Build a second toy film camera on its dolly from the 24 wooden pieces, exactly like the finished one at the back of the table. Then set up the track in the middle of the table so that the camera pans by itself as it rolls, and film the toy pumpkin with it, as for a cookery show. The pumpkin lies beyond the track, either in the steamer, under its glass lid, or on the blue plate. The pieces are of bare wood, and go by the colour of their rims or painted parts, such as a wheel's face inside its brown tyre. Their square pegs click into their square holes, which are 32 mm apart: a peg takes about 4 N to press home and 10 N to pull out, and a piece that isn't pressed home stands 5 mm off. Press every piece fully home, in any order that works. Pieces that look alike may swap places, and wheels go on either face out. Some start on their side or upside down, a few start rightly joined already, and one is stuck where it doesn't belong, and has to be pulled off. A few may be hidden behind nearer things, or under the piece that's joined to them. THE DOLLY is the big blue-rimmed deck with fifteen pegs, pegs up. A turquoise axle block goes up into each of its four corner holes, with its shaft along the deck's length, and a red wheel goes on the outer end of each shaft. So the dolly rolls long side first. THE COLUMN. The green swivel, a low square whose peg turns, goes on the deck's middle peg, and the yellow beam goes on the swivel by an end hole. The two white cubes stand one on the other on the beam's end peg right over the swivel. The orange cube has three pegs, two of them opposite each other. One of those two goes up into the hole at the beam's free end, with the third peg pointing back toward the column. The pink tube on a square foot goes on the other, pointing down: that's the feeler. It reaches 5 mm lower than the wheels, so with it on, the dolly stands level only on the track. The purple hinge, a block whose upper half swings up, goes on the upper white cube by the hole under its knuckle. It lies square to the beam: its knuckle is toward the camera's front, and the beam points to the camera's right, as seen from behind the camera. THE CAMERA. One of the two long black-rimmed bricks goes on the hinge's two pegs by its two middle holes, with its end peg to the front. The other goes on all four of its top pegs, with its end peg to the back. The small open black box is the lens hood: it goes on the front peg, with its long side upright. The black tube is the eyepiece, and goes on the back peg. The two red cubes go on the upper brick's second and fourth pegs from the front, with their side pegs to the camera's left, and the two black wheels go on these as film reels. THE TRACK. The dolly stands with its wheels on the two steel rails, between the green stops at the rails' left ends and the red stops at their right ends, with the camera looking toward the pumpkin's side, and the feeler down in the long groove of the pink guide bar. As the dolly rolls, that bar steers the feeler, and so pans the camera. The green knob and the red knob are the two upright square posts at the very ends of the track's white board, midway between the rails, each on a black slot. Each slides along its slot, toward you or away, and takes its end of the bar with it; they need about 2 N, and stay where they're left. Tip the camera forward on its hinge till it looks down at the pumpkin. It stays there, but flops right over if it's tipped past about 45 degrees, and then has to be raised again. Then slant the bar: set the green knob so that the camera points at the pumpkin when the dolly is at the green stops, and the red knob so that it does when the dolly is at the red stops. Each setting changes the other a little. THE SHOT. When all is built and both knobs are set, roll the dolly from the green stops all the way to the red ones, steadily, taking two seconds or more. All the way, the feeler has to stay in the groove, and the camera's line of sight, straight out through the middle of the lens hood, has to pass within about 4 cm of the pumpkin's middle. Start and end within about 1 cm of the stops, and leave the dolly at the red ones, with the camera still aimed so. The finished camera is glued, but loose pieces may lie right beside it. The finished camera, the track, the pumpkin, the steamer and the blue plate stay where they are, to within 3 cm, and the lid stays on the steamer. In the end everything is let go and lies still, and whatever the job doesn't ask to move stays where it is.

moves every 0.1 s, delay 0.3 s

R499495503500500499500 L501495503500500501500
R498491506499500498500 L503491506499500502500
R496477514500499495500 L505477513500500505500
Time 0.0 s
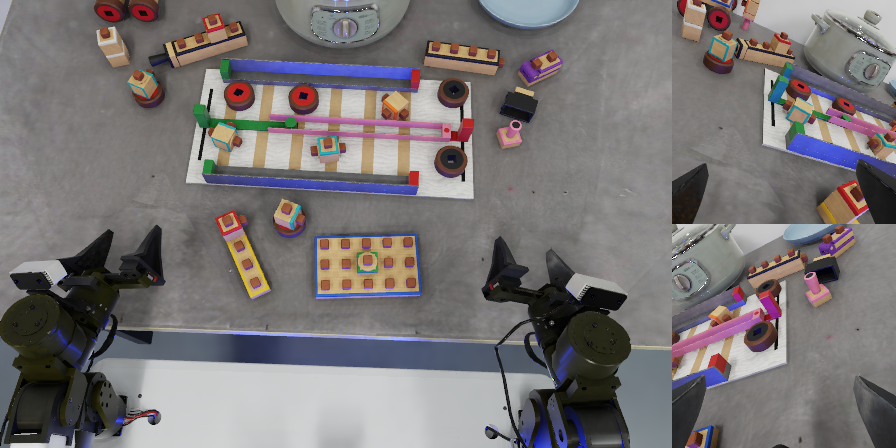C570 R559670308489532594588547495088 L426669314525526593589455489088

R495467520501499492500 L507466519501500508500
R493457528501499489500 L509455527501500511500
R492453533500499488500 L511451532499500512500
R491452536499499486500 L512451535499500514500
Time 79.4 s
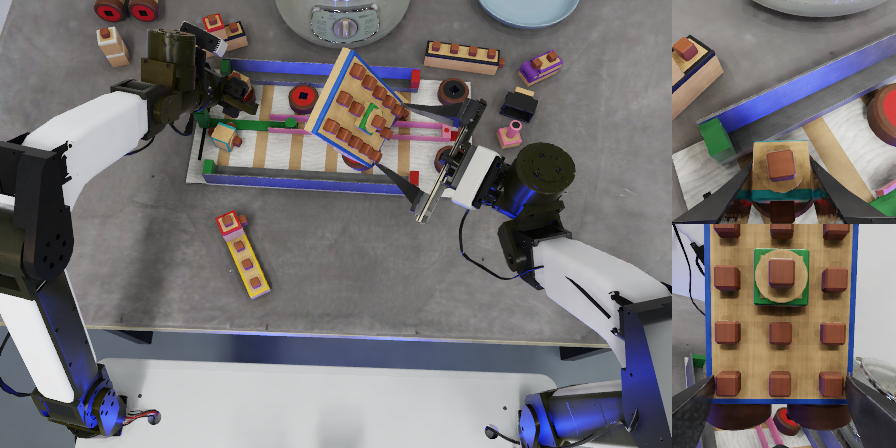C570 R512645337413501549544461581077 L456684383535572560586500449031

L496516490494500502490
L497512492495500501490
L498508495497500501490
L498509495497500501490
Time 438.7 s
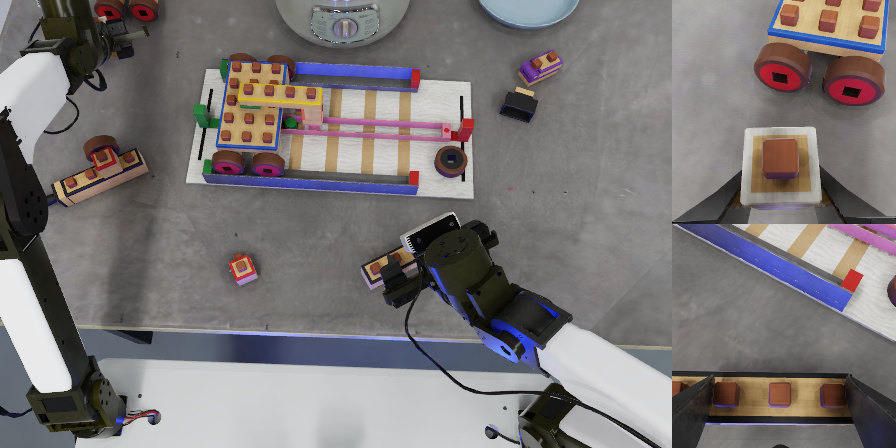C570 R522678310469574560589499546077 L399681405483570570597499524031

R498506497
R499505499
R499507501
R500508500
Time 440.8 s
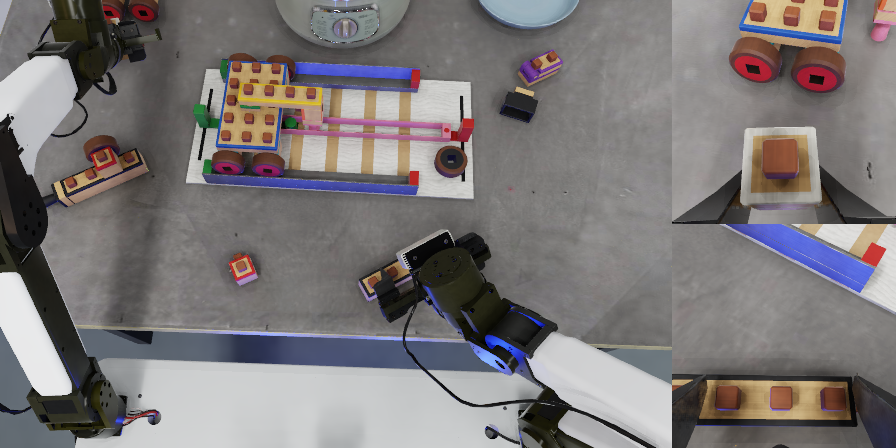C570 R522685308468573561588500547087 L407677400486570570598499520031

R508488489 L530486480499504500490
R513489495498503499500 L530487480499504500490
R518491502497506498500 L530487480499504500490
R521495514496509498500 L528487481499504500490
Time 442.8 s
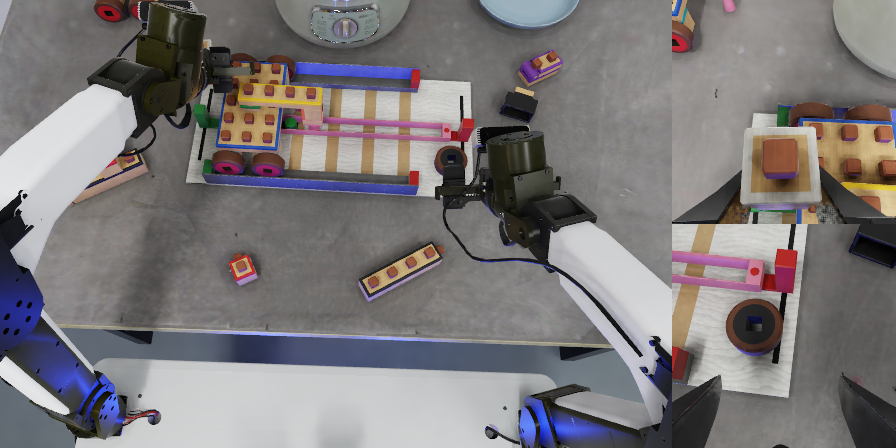C570 R550678339496580560600502503069 L450659374501573569600500499031

R521503530496511500500 L519489487499503500490
R513505517496507500500 L512490491
R513505517496508500500 L508494493
R516504523495510500500 L509496493501501500490
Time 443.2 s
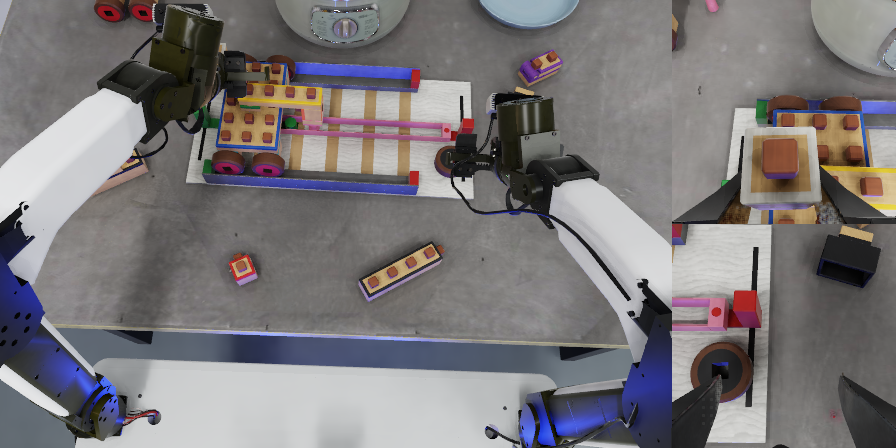C570 R556678349503582557600503492069 L456657371503573568600499496031

R522504529495512499500 L512496491
R514505516496508499500 L508497493
R512508512496506500500 L504501495
R511508515496506500500 L501504496500500500490
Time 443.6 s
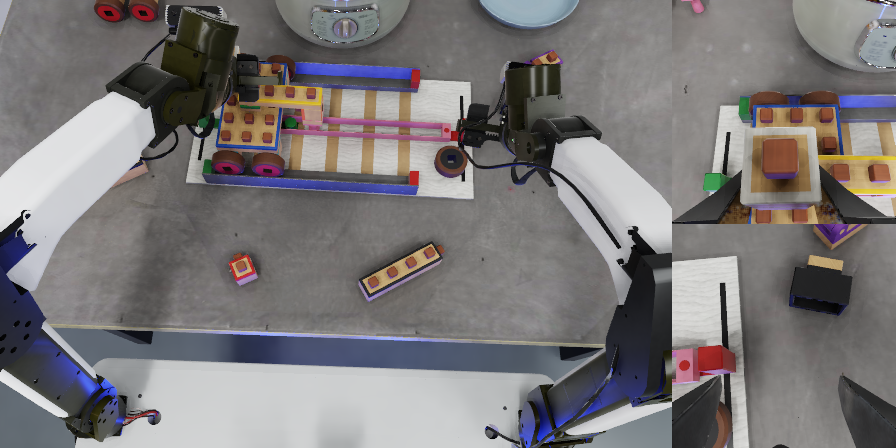C570 R561678357508583555598503482069 L460655369504573568600499494031

R513508517496507500500 L502503497
R511508512496506500500 L503502498
R506507505497503500500 L502500498
R505508503497502500500 L500501499
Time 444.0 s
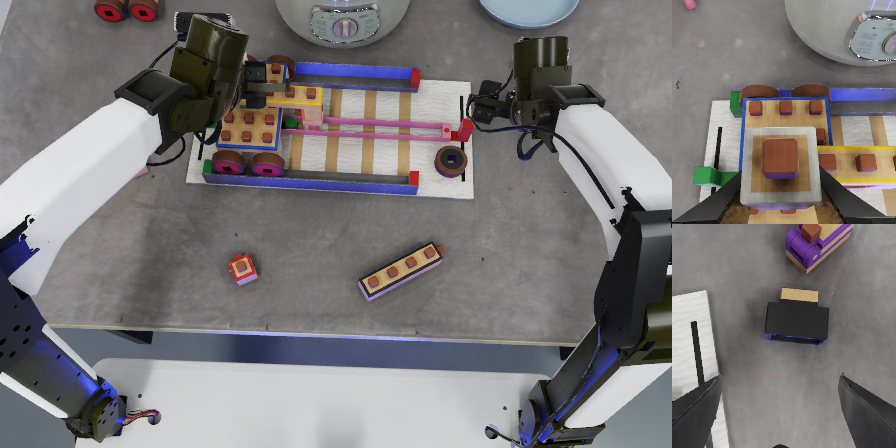C570 R567679366514585551596502471069 L462656366505573568600499493031

R505509505497502500500 L500501499
R505509505497502500500 L500501499
R504509503497502500500 L499502499
R504508503497502499500 L499502499
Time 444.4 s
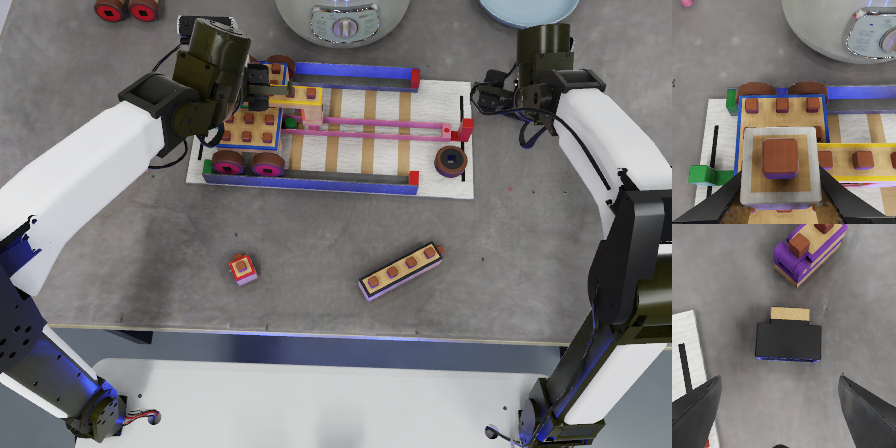C570 R570680370516586549595502467069 L463657366506573568600499493031

R503507502498502499500
R503509501
R502510501
R502509501
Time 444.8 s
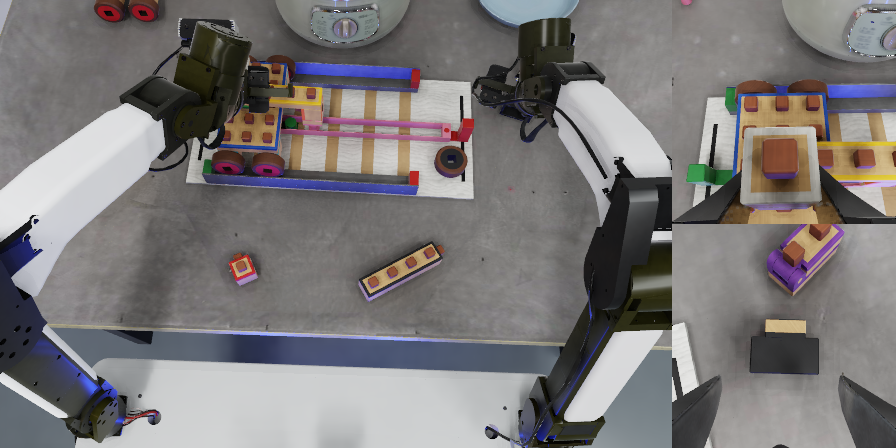C570 R571681372517586548594501465069 L463658366506573568600499493031

R502506500
R501504499
R501505499
R501505499
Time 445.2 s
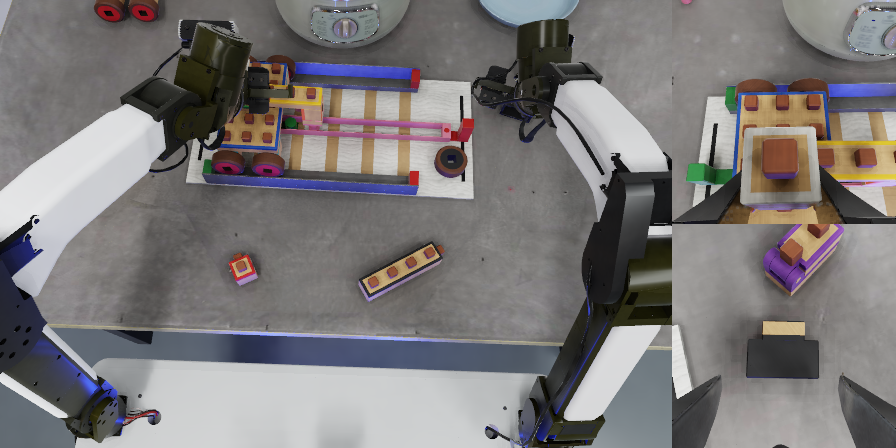C570 R572683373517586548593501464069 L463659366506573568600499493031

R501504499
R501505499
R501505499
R501505499
R501505499
R501504499
R501503499
R501502498
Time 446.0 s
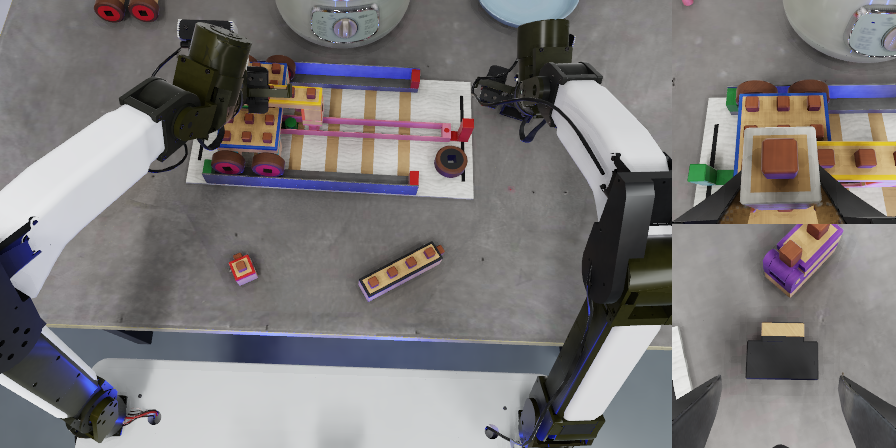C570 R572683373517586548593501464069 L463658366506573568600499493031

R500502498
R500502498
R500502498
R500502498
R500502498
R500502499
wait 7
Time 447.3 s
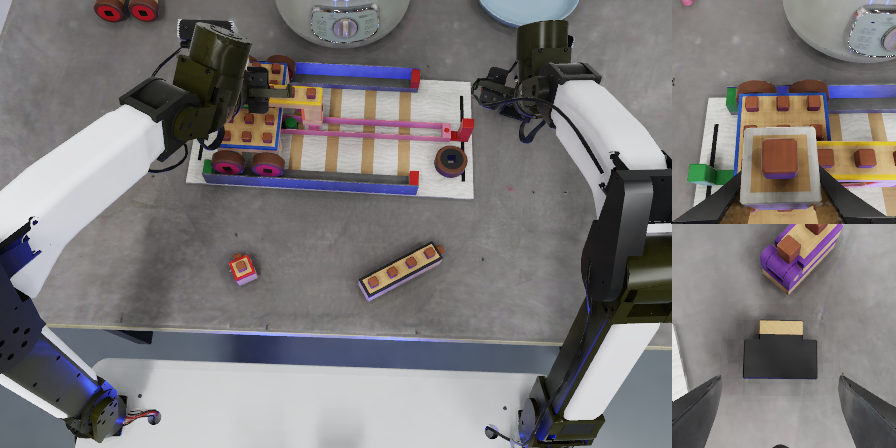C570 R572684373518587547593500464069 L463658366506573568600499493031

L500500502
L501500504
L501500507
L501500510500500501490
L501501509
L500504507
L500505506
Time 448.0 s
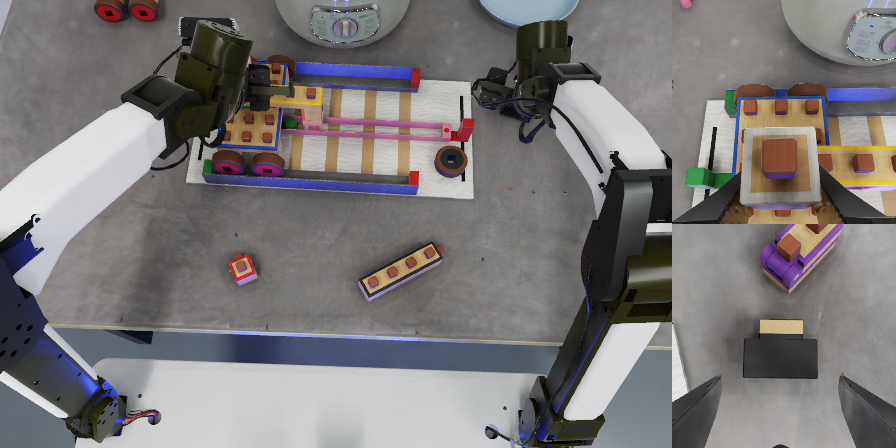C570 R572684373518587546593500464069 L463658367506572569600499493031

L500505505
L501503504
L500502503
L500501502
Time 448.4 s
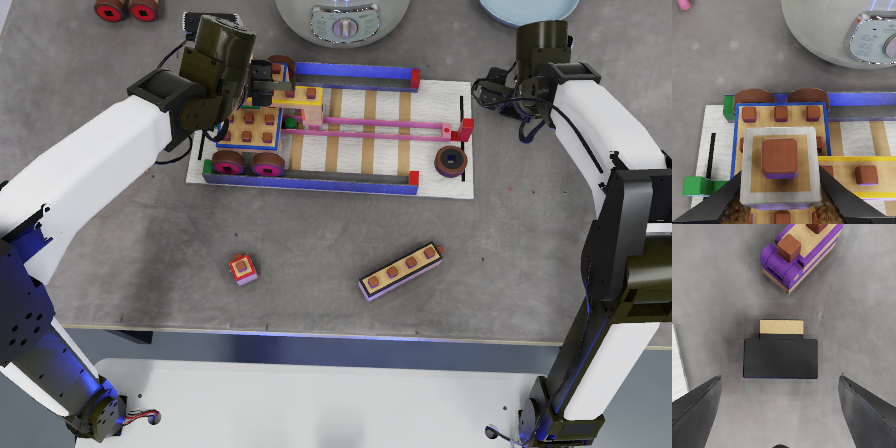C570 R572684373518587546593500464069 L464659369505573569600499493031

L500501502
hold
hold
hold
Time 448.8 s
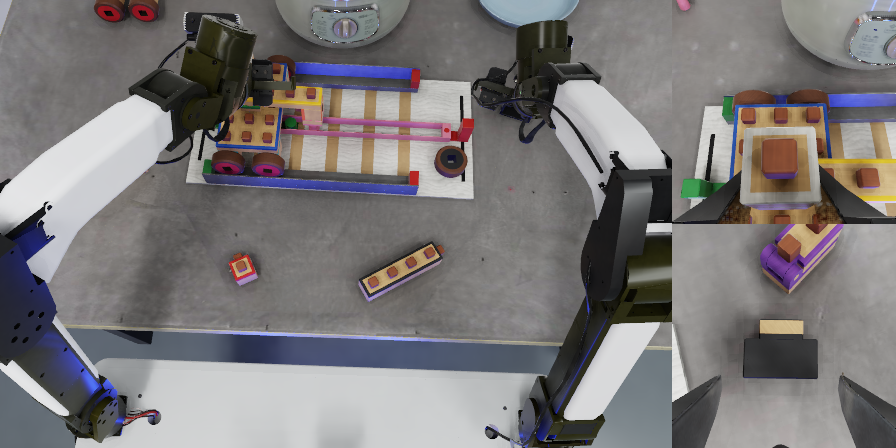C570 R572684373518587546593500464069 L464659370505573569600500493031

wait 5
L501501500
L501501500
L501503500499501501490
L500504500
L500504499
L500504498
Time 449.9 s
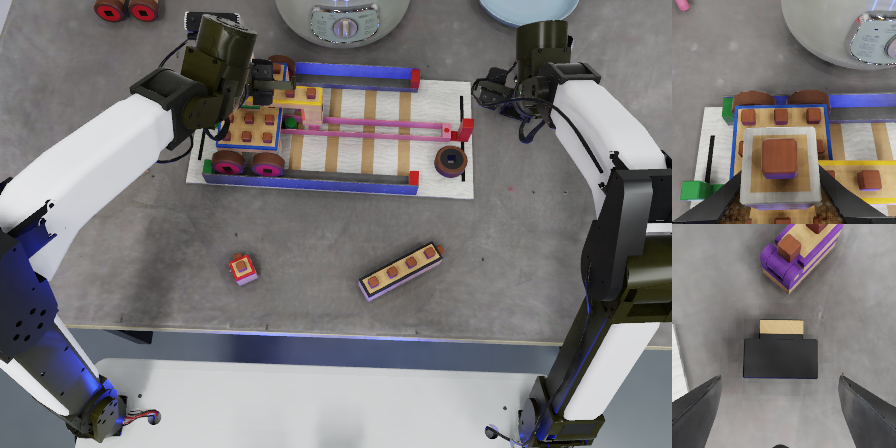C570 R572684373518587546593500464069 L464660370505573569600500493031

L500505498
L499507497
L499506497
L499506496
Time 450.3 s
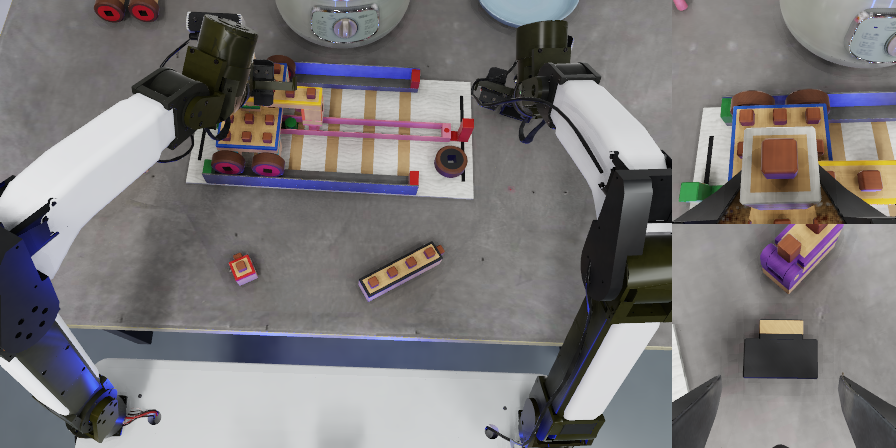C570 R572684373518587546593500464069 L464660370505573568600500492031

L499506496
L498506496497500501490
L499506496497500501490
L500506495497500501490
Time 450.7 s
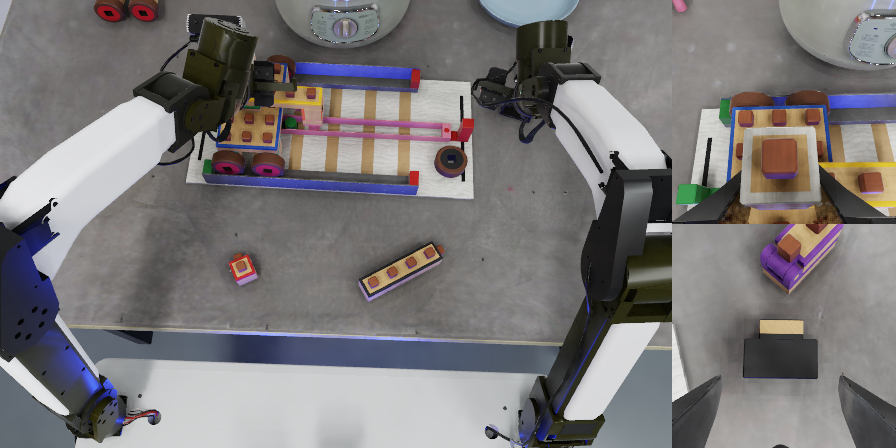C570 R572684373518587546593500464069 L464661371506572569600500492031

L499506497
L498506498
L497506498
L496506496
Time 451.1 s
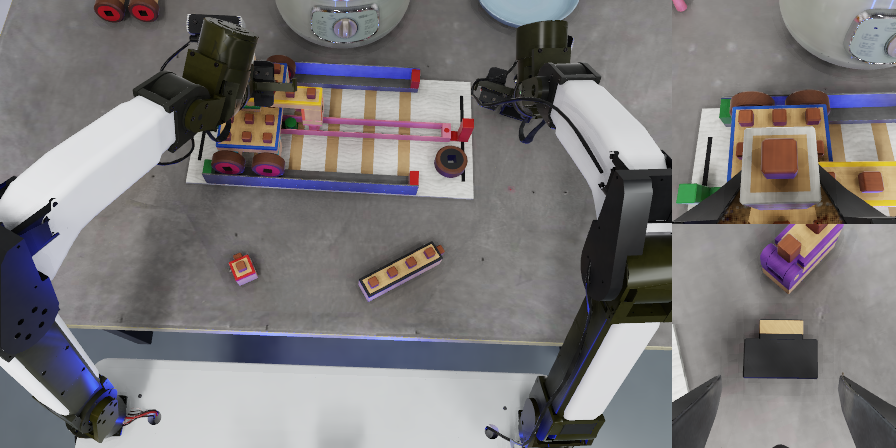C570 R572684373518587546593500464069 L464661371505572569600500492031

L497506494
L498506493
L500505493
L501504493
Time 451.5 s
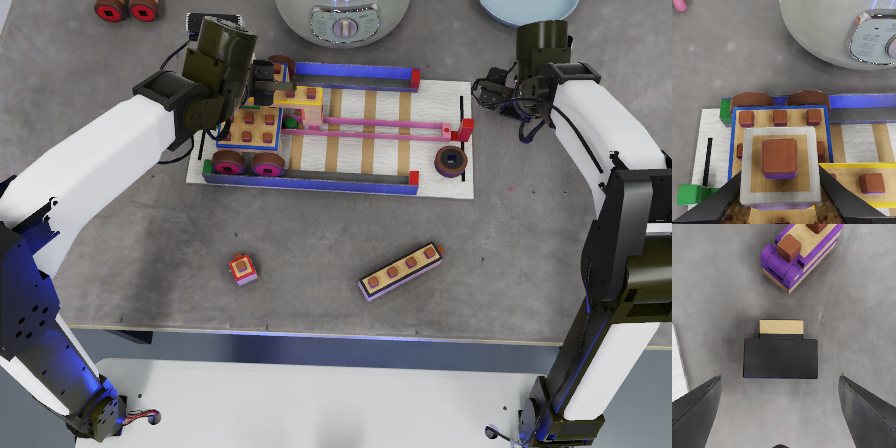C570 R572684373518587546593500464069 L464661371505572569600500492031

L502504494
L503504495
L502504497
L501504498
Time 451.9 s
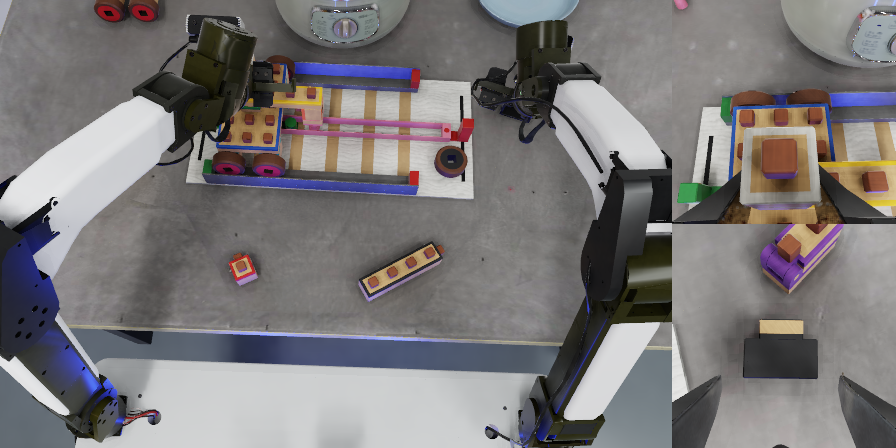C570 R572684373518587546593500464069 L464661371505572569600500492031

L500504497
L499503497
L499503496
L499504495
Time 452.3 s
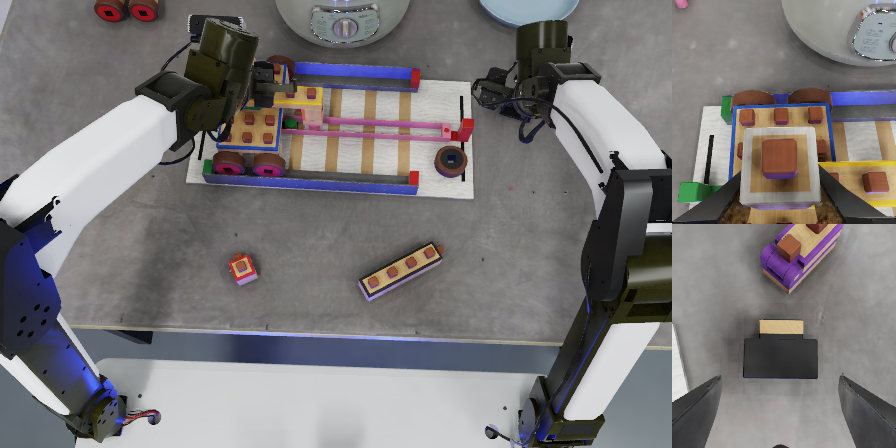C570 R572684373518587546593500464069 L464662371504573568600501493031

L499506494497500501490
L499509493496500501490
L499509493496500501490
L499511492495501501490
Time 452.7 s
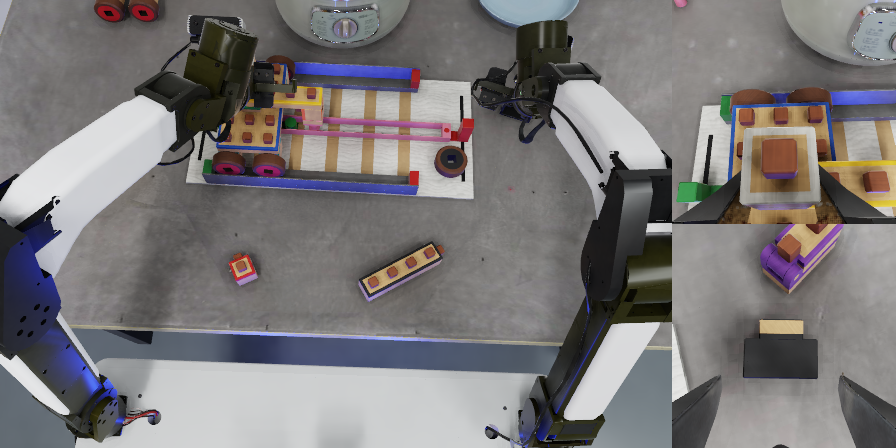C570 R572684373518587546593500464069 L464662371505573568600500492031

L498514491495501502490
L498515490494501502490
L498516490494501502490
L497519488493501502490
L497520488492501503490
L497520488492501503490
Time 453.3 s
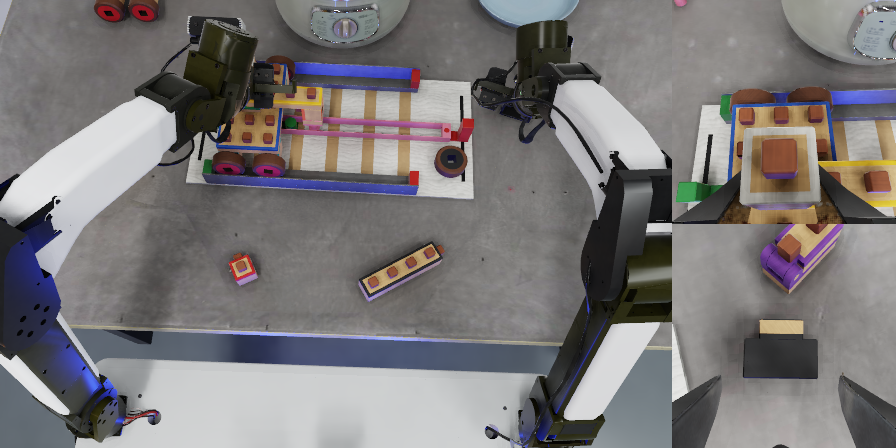C570 R572684373518587546593500464069 L464662371505573568600500492031

L497523486491501503490
L497524486490501503490
L497526485490501503490
L496529484489501504490
L496529483489501504490
L496532482488502504490
L496534481487502504490
L496535481486502504490
L496538480485502504490
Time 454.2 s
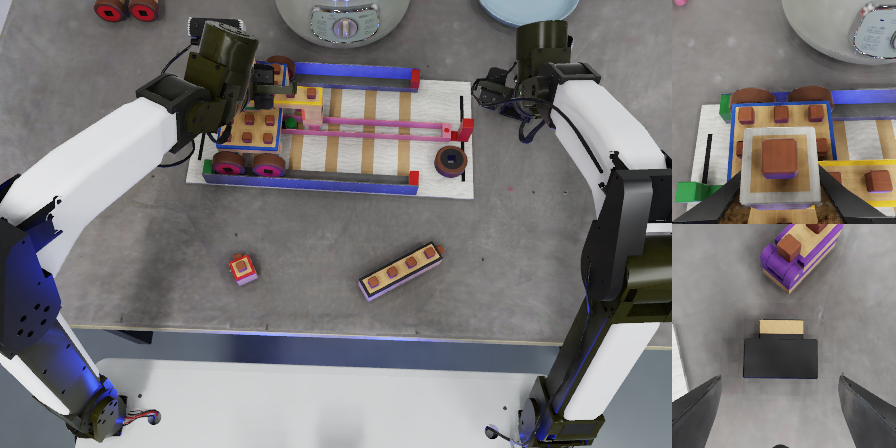C570 R572684373518587546593500464069 L464663371505573569600500493031

L500500500500500500490
L500500500
L499506498
L500506498
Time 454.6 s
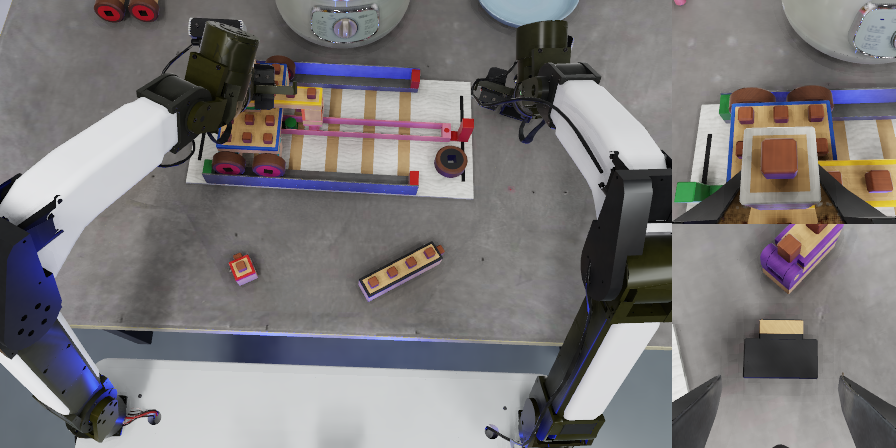C570 R572684373518587546593500464069 L464663371505573568600501493031

L499511495496501501490
L499517493494501502490
L498521491493501502490
L497525488491501503490
L497530486490501504490
L496535484490502505490
L495539482487502506490
L495542479484502508490
L494541479482502507490
L494539478481502505490
L494538477482503503490
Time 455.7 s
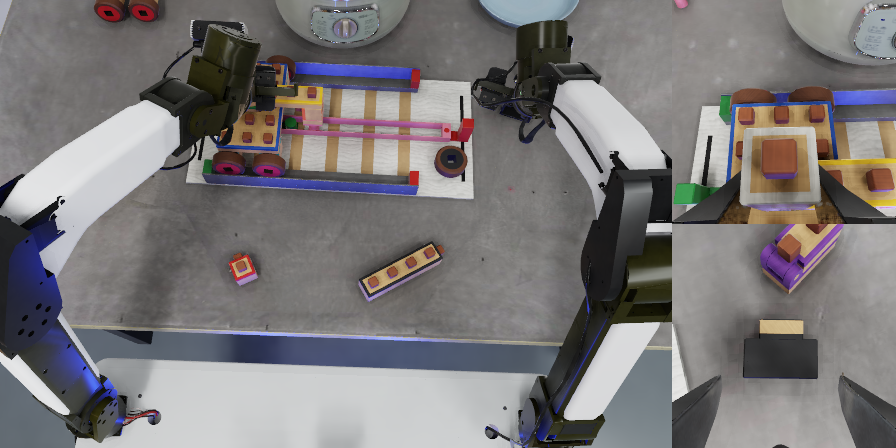C570 R572684373518587546593500464069 L464664371504572570600501493031

L494540477482503501490
L495540477484503500490
L495541478485503499490
L496541478487502501490
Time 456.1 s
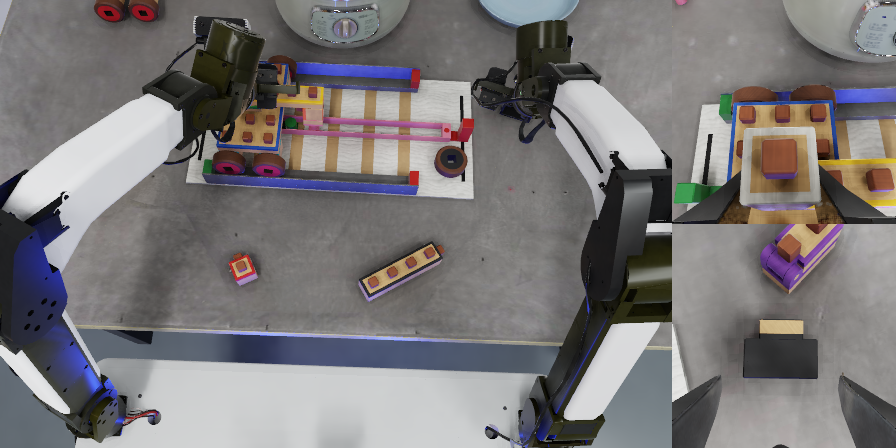C570 R572684373518587546593500464069 L464664371503574568600502493031

L496541479488502502490
L495540479488502505490
L495539480488502507490
L495538480487501508490
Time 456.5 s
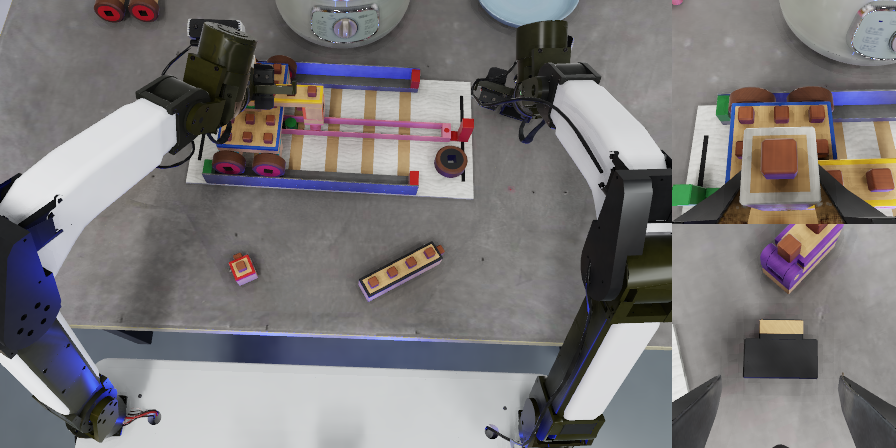C570 R572684373518587546593500464069 L464664371507572569600499492031

L494538480485501508490
L494538480483501507490
L493538479482502506490
L494534481484502504490
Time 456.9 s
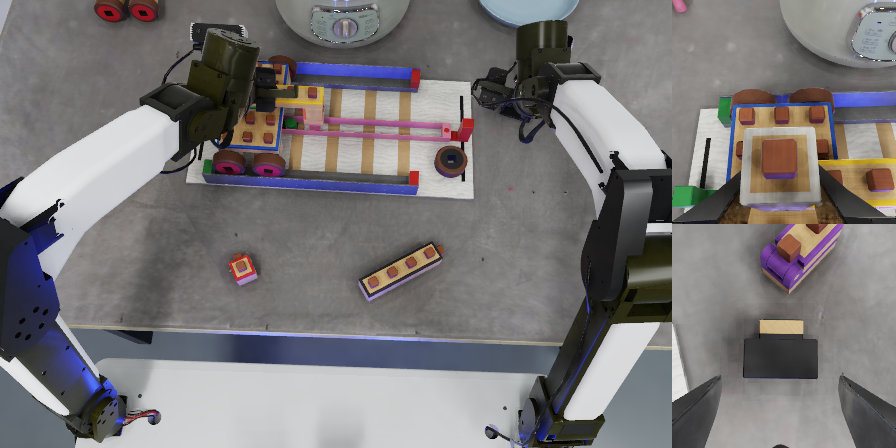C570 R572684373518587546593500464069 L464664371505570571600501492031

L495530483487501501490
L495528485489501501490
L496524487491501501490
L497520490492501501490
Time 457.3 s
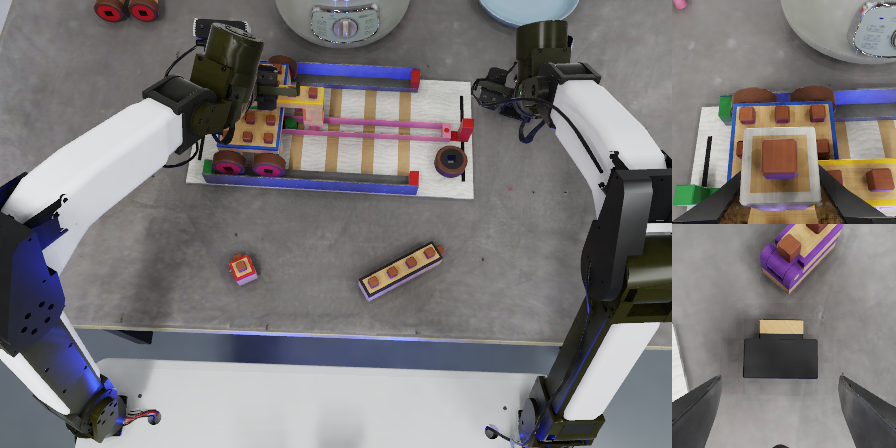C570 R572684373518587546593500464069 L464664371503572569600503492031

L497516492494501501490
L497512494495500500490
L498509496496500500490
L498510495496500500490
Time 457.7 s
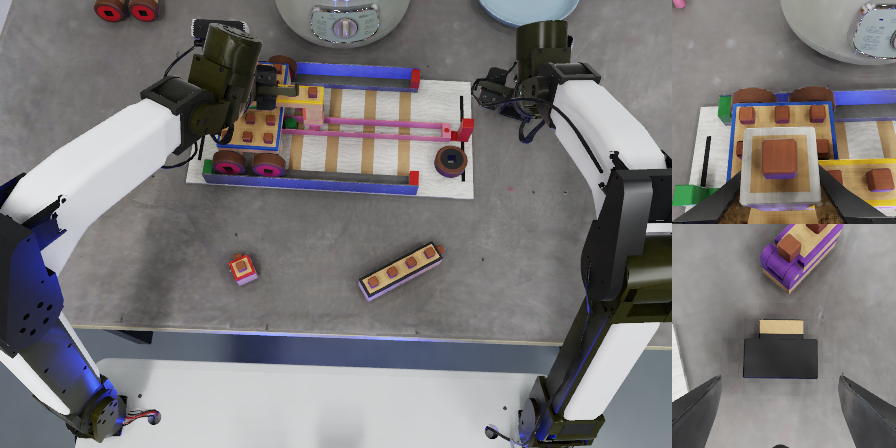C570 R572684373518587546593500464069 L464664371504572569600501492031

L498510495496500500490
L498510495496500500490
L498510495496500500490
L498510495496500500490
L498510495496500500490
L498510495496500500490
L498510495496500501490
L498510495496500501514
L498510495496500500506
L498510495496500500500
L498505497
R500500499499499500500 L499502497
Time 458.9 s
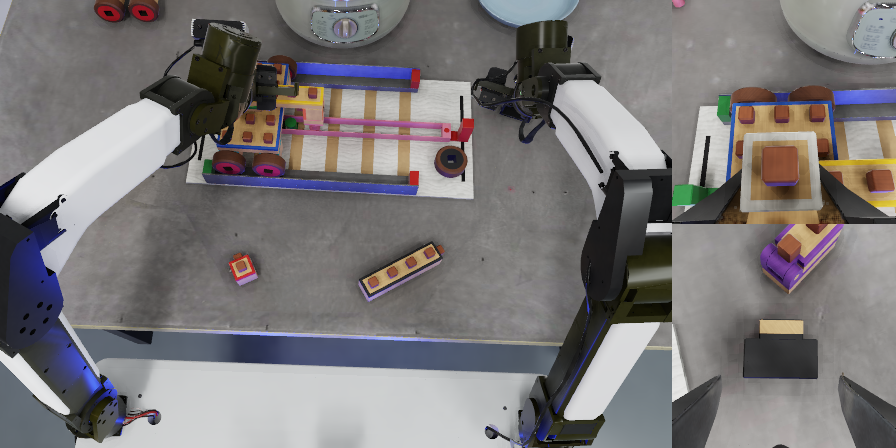C570 R572684373518587546593500464069 L464664371505573568600501492036

L499501496
L500497495500500500500
L501492494
L501486489
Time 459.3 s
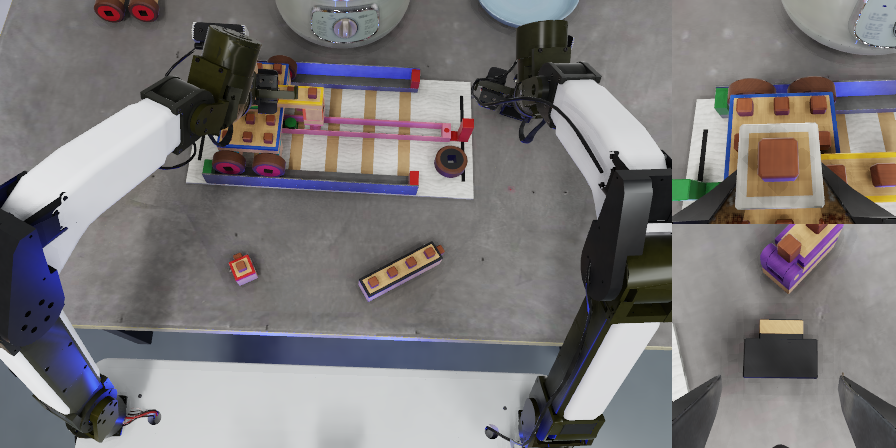C570 R572684373518587546593500464069 L464666370505574567600501491037

L501482485501500500500
L500479482
L498480480
L499482476
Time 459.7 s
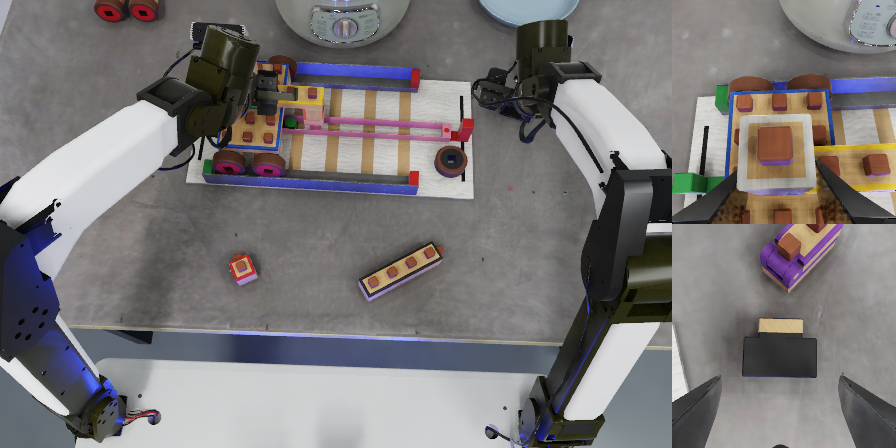C570 R572684373518587546594500465069 L464663368506574567600501491037

L500482474498501501500
L506490470499504501500
L510498468499507501500
L516506468499511500500
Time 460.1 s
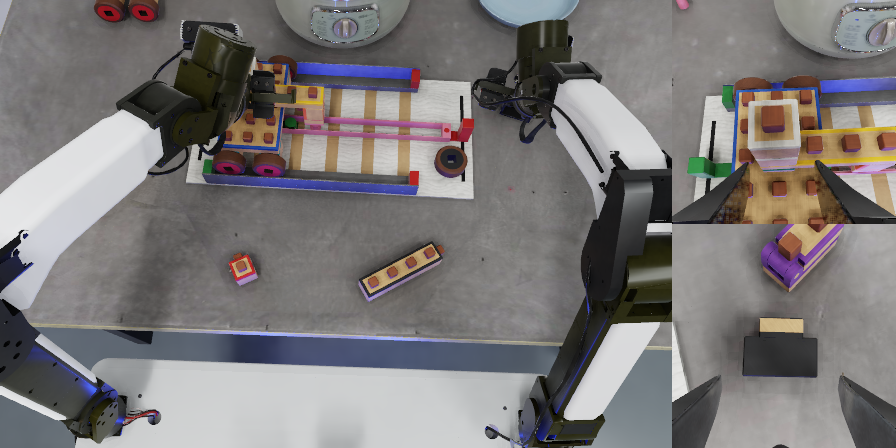C570 R572684372517587546594500465069 L465654361507573568599500490037

L520510470500513500500
L519510475500512500500
L520510475501512499500
L521511473501513499500
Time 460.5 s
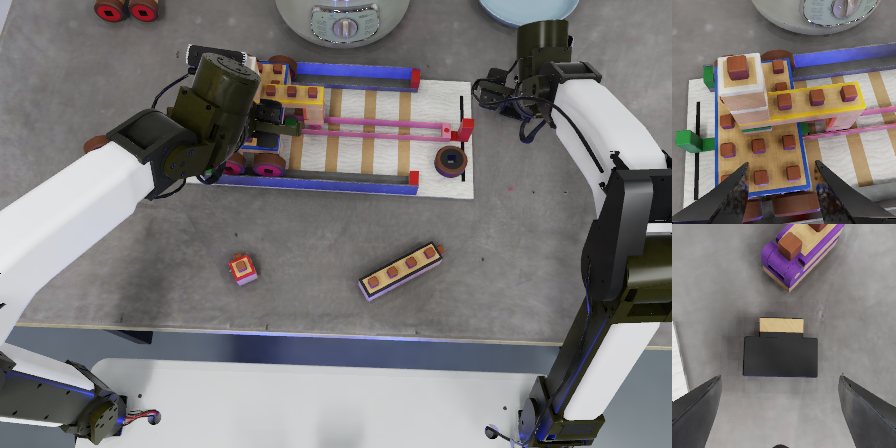C570 R572684372517587546594500465069 L469654350514574566598501479037

L522511473501514499500
L522512474501514499513
L522512473501514499513
L522511473501514499508
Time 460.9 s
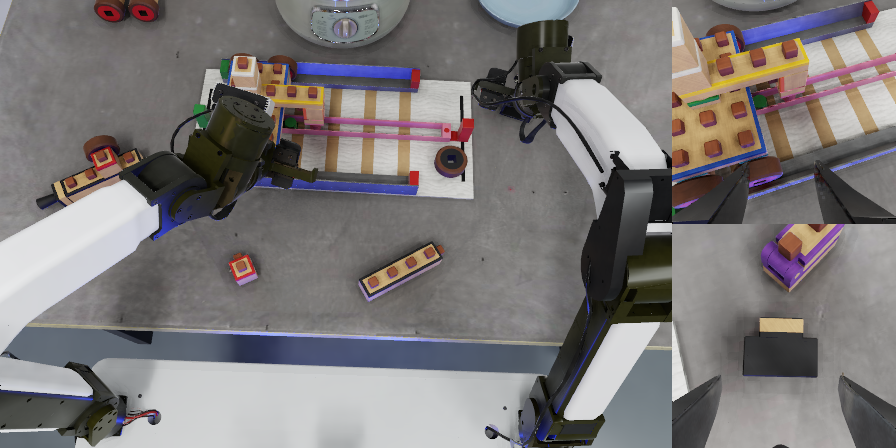C570 R572684372517587546594500465069 L477659339525574563593500463037

L522511473501514499500
L522512472501514499500
L522512473501514499500
L522511473501514499500
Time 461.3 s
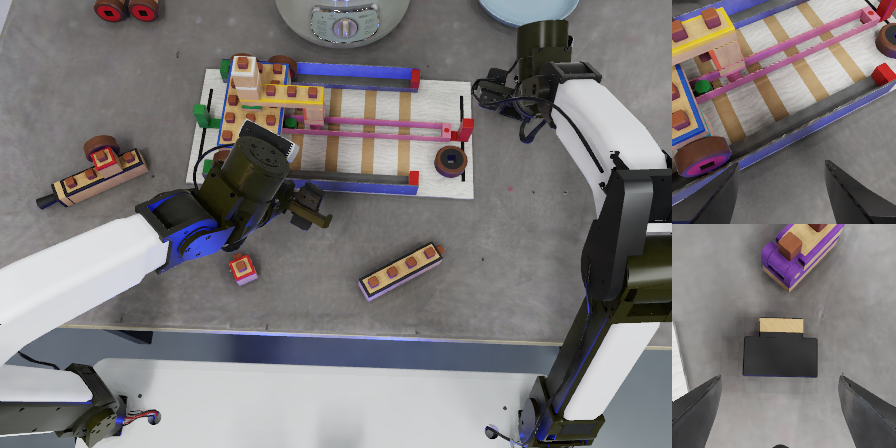C570 R572684372517587546594500465069 L484665329536573557585500447050

L522511472501514498500
L521513472501513499500
L522513473501514499500
L522513472501514499500
